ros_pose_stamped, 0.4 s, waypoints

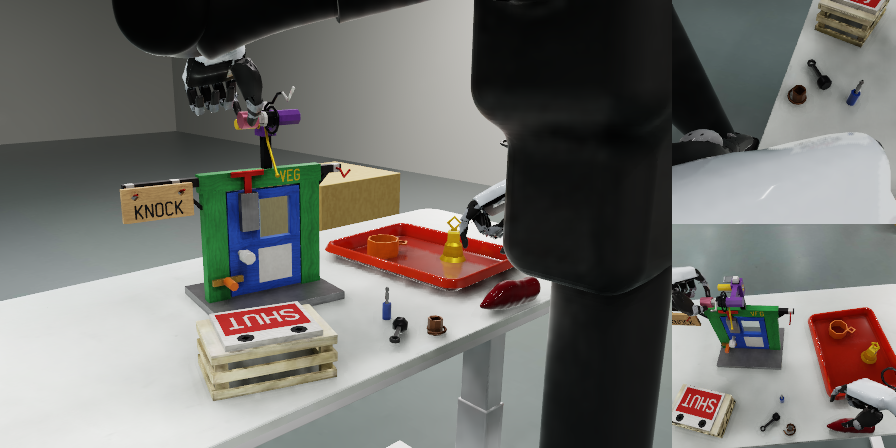R 236 -125 106, -20 74 -65, 96 27 1, 55, tips -28 96 193, -34 176 214, -42 112 160, -63 117 152, -84 123 145. L 456 169 309, -2 -51 -86, 99 -11 4, 23, tips 22 120 188, 24 180 198, 32 129 148, 54 134 141, 75 138 136. Camera -334 658 391, 74 -62 -25, -64 -77 0
right_pose: {position: {x: 0.2363, y: -0.1251, z: 0.1064}, orientation: {x: -0.547, y: -0.723, z: -0.257, w: 0.333}}
right_gripper: {position: 0.0552}
right_thumb: {thumb_x: -0.0282, thumb_y: 0.0964, thumb_z: 0.1927}
right_index: {index_x: -0.0345, index_y: 0.1764, index_z: 0.2136}
right_middle: {middle_x: -0.0422, middle_y: 0.1124, middle_z: 0.1604}
right_ring: {ring_x: -0.0630, ring_y: 0.1172, ring_z: 0.1521}
right_little: {little_x: -0.0838, little_y: 0.1226, little_z: 0.1451}
left_pose: {position: {x: 0.4563, y: 0.1691, z: 0.3094}, orientation: {x: 0.723, y: 0.637, z: -0.185, w: 0.191}}
left_gripper: {position: 0.0229}
left_thumb: {thumb_x: 0.0224, thumb_y: 0.1202, thumb_z: 0.1884}
left_index: {index_x: 0.0238, index_y: 0.1804, index_z: 0.1981}
left_middle: {middle_x: 0.0322, middle_y: 0.1292, middle_z: 0.1476}
left_ring: {ring_x: 0.0539, ring_y: 0.1339, ring_z: 0.1415}
left_little: {little_x: 0.0753, little_y: 0.1378, little_z: 0.1357}

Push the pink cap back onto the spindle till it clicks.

right_pose: {position: {x: 0.2360, y: -0.1257, z: 0.1060}, orientation: {x: -0.548, y: -0.723, z: -0.258, w: 0.333}}
right_gripper: {position: 0.0593}
right_thumb: {thumb_x: -0.0283, thumb_y: 0.0971, thumb_z: 0.1927}
right_index: {index_x: -0.0346, index_y: 0.1757, index_z: 0.2138}
left_pose: {position: {x: 0.4554, y: 0.1630, z: 0.3101}, orientation: {x: 0.726, y: 0.633, z: -0.188, w: 0.194}}
left_gripper: {position: 0.0000}
left_thumb: {thumb_x: 0.0224, thumb_y: 0.1201, thumb_z: 0.1884}
